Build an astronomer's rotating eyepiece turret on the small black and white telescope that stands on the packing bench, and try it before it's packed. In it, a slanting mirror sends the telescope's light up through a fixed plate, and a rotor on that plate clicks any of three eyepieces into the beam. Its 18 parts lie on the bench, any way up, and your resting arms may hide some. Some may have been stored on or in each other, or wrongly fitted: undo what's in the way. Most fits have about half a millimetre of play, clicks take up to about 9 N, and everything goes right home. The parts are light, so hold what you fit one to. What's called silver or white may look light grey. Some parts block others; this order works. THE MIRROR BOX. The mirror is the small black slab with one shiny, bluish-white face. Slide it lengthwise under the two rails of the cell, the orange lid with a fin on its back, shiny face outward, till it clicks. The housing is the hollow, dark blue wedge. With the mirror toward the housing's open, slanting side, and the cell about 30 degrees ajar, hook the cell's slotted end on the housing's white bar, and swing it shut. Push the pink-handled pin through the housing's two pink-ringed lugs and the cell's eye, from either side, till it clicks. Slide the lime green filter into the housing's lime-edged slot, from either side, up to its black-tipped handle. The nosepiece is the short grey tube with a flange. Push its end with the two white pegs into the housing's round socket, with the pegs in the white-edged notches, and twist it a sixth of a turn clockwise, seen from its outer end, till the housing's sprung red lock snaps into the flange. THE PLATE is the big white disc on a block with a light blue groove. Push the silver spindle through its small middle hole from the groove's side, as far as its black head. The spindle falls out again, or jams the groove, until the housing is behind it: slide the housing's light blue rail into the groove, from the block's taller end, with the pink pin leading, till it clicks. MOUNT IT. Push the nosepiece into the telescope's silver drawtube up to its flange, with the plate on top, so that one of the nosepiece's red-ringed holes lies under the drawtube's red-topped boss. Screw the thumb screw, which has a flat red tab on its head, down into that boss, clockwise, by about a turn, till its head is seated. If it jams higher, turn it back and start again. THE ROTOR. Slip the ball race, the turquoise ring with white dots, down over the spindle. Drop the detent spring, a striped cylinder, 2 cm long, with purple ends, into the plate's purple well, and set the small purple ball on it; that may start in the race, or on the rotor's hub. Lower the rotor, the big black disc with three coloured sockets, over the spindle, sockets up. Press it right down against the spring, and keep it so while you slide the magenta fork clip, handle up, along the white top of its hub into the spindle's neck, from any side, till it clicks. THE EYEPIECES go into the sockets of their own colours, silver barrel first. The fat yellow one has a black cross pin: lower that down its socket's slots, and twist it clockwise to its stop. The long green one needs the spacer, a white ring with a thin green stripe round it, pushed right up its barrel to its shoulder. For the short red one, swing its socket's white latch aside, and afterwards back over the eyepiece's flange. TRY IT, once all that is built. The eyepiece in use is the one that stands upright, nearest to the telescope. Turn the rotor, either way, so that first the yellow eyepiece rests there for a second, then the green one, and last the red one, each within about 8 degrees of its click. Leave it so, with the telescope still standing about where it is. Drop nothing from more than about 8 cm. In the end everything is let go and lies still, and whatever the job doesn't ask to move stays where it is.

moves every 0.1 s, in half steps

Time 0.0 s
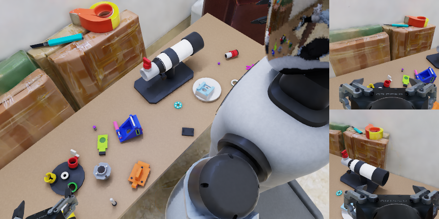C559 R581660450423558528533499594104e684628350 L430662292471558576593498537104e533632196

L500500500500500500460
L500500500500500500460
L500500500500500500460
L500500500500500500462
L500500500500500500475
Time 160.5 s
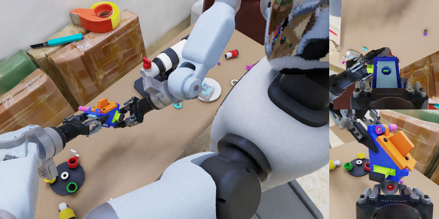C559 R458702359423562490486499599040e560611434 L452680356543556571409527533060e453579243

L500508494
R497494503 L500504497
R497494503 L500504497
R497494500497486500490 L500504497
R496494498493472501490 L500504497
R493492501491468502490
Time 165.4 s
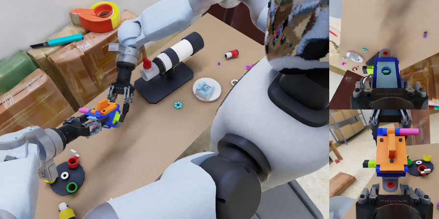C559 R461700362484545412410529531048e549617427 L452681356542556571409528532060e453579243

R508488525
R510484529501498501500
R511486525
R510486526
R511488530503500500500
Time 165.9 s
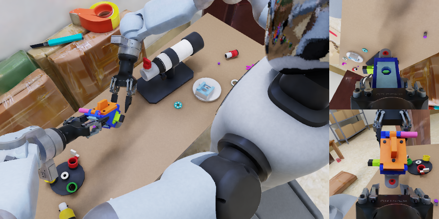C559 R463697367485546412409529531048e551615428 L452681356542556571409528532060e453579243

R510490523
R516490515503496503500
R526492512504494502500
R529490512504494502500
R528488510505494503500e525488516
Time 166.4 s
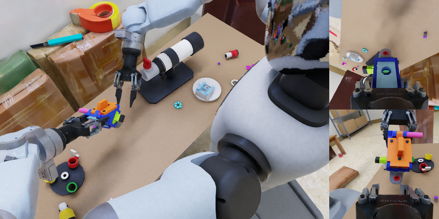C559 R468694371488549414408526528048e554610431 L452681356542556571409528532060e453579243

R524490509504496502500e522492513
R521486506503496503474
R525488507504494504474
R528488510505492503481
R528490510505492503494
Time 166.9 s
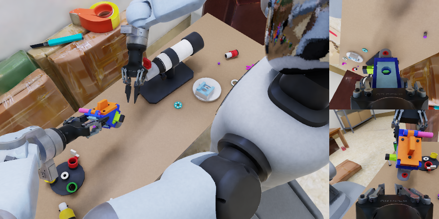C559 R474691373491553415405522524023e559606433 L452681356542556571409528532060e453579243

R521492508505494503500
R522492510505494503500
R523490511507492505500
R526488514507492505500
R522490513505492503500
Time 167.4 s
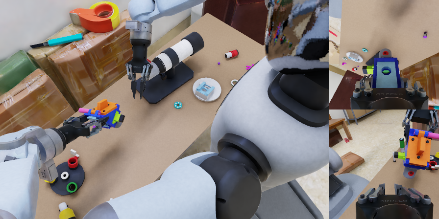C559 R479689376494557418404518520022e562602434 L452681356542556571409528532060e453579243

R522492510505492503500 L499504508496492496490
R523490511508490503500 L499508517492484488490
R525488516510490505500e510466499 L502514520491484487490
R515490511505494503500 L502510514493490493490
R519494512505494503500 L502512514492490491490
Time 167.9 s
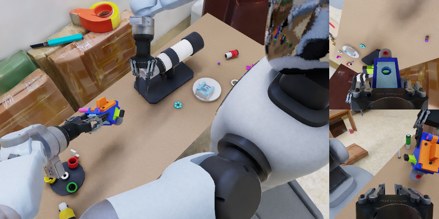C559 R484687379498562421402514513022e564596434 L451683359539556573409536521060e452579245

R523494514507490505500 L502514520489484488490
R523488517510488505500 L502516520488482487490
R522488515510488505500e507464496 L506514522488482487490
R523488517511488506500 L504516523487482485490
R520492514510490505500 L507514520488486487490
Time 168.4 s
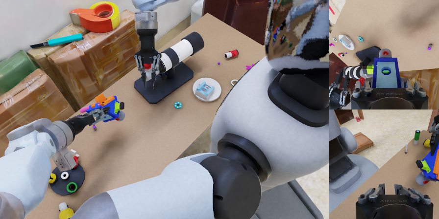C559 R490684383503569428400508503022e566589434 L451686365533559573413549499060e450579249

R520488514508490506500 L504518520488484487490
R522490518510488505500 L504518523487480485490
R516490515508490503500e505470493 L507514517489484488490
R518490514508490506500e504466489 L509514519488484487490
R520490517511486506500 L506518522486480481490
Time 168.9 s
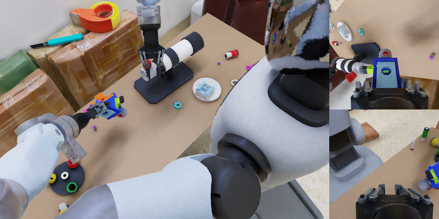C559 R494682387506575434400503494022e568582432 L451690370528563573423560478060e448579254

R515492514510490505500 L507512517489488488490
R513492515510490505500 L505514517489486488490
R519492518511486506500 L503516521484478482490
R512490513507490505500 L508512515488486487490
R512492513507490505500e505474490 L509512516489488488490
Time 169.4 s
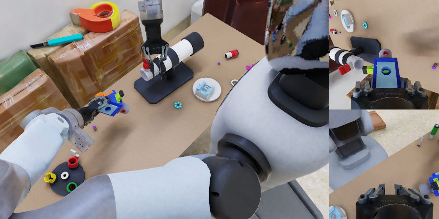C559 R497680390509580441401499484022e570577431 L451693374525567570436566461060e447578260

R517492519511486506500e506468489 L506516519486480481490
R516488524515484508500 L507516523483478478490
R513488521515484508500 L503516521481476479490
R513490521514484506500 L504516520480478478490
R510490520512484508500 L507514520482478476490
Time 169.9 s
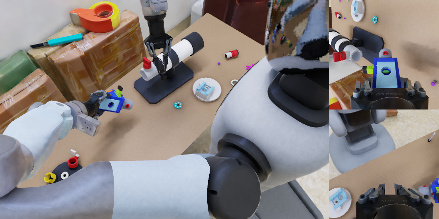C559 R500678395511587452404496471022e572570429 L452696379525572565459569440060e445577268

R509490522512484508500 L503512521483478478490
R507490520512484508500 L505512517483478478490
R504490520514484509500 L505512517482480476490
R503490519514484509500 L505512517482480476490
R502490517512484508500e515498502 L502510517482480476490e495508531
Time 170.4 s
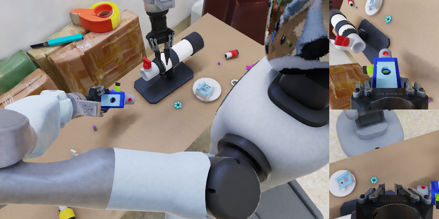C559 R502676402510593465410494457022e575566427 L453699383527576559489563423060e445576278

R499492517512484508500e514502506 L503508516483480475490e495510528
R496494517512484508500 L503508516485480474490
R496494517512482508500 L505508514483480475490
R493492519512484508500 L502508511483480475490
R492494518512484508500 L503506513483482475490
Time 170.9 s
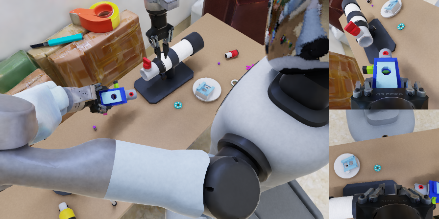C559 R501674408507598480419494442022e578565427 L454701386535577553523547415060e444579285

R490494519512484508500e511508509 L501506513483482475490
R489494518514484509500e512514511 L502504514485482474490e491528514
R485498516512484508500 L503504513485482474490e488534508
R485502513511482506500 L503504513485480471490
R479504513511484506500 L502504511486482475490
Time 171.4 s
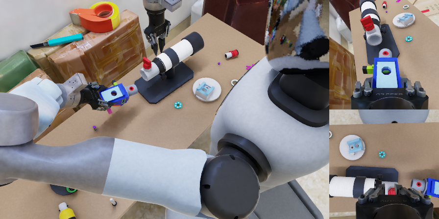C559 R497673414502600493429497430022e579566428 L454702388545575549548525416060e442584289

R477504510510488505500 L501504510487486479490
R480504507507490505500e492520509 L502502509490490482490
R478506509507492505500e494526514 L501502507492492485490
R478510509504492504500 L502502506494492487490
R480510507504492502500 L504502507495494488490
